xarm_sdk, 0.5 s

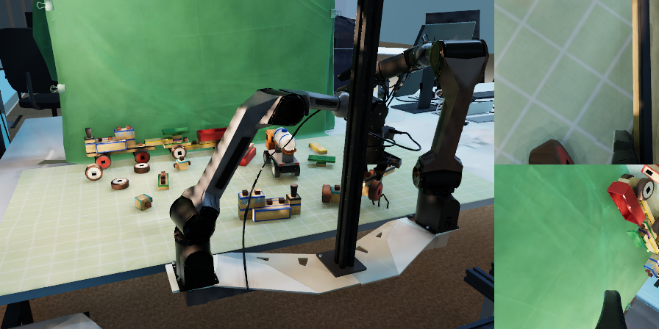R 378 -259 285, 73 54 -40, -66 45 -60, 51. L 128 -216 82, 20 -31 -93, -84 -54 0, 31. Camera -689 424 499, 88 -31 -36, -33 -94 0
right.set_servo_cartesian([378.3, -259.4, 284.8, -123.8, 43.5, -78.2])
right.set_gripper_position(438)
left.set_servo_cartesian([127.6, -216.2, 81.5, -179.8, -22.0, -57.6])
left.set_gripper_position(266)

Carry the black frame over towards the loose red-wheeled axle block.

right.set_servo_cartesian([378.3, -259.4, 284.8, -123.9, 43.4, -78.2])
right.set_gripper_position(440)
left.set_servo_cartesian([156.5, -272.2, 85.3, -180.4, -27.6, -80.8])
left.set_gripper_position(164)
